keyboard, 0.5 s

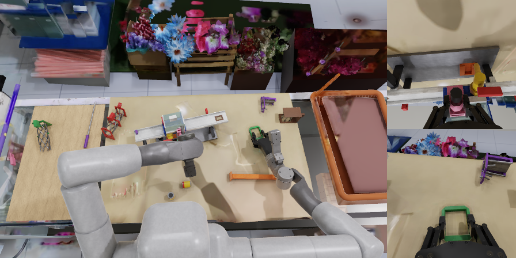R 291 1092 454, -22 38 90, 97 -2 24, 36. L -51 992 392, -11 89 45, -97 -1 -23, 22. Camera 1125, -1 92 40, 100 1 0

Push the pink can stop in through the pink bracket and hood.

L> a1 w5 x22
